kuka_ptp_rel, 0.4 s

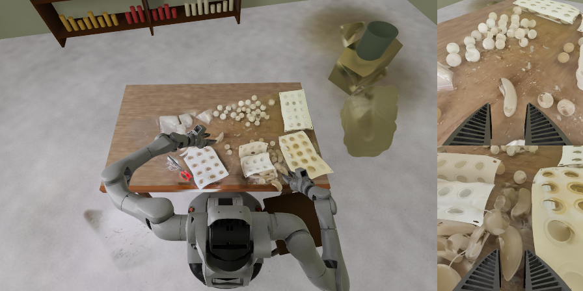R joints -115 -29 36 -136 23 -51 32, 390 -368 20, 68 23 -70, 32 -95 0, 36. L joints 2 65 85 -110 -75 34 -1, 611 75 88, 49 -53 -69, -74 -67 -1, 53. Camera -158 20 1288, 51 1 -86, -1 -100 -2

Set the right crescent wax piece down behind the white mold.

R: PTP_REL {A1 -0.13, A2 -0.13, A3 -0.12, A4 -0.04, A5 -0.18, A6 -0.25, A7 -0.13}
R: GRIP(12.2)
L: GRIP(54.9)
